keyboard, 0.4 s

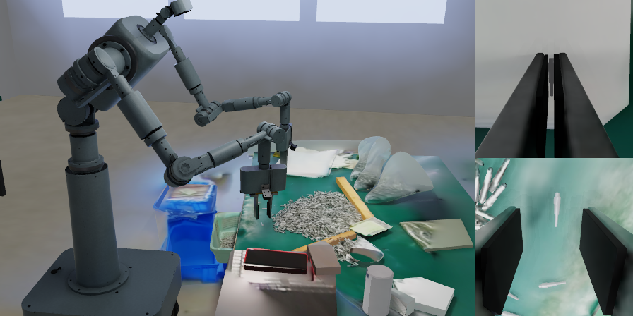R 88 784 1583, 0 100 0, -97 0 -23, 37. L 202 794 2082, 0 100 -1, -28 0 -96, 3. Camera 821, 0 34 94, 100 0 0

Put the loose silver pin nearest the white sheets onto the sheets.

R> a2 f10 s4 e1 x15 L> d1 r2 w1 i1 z24
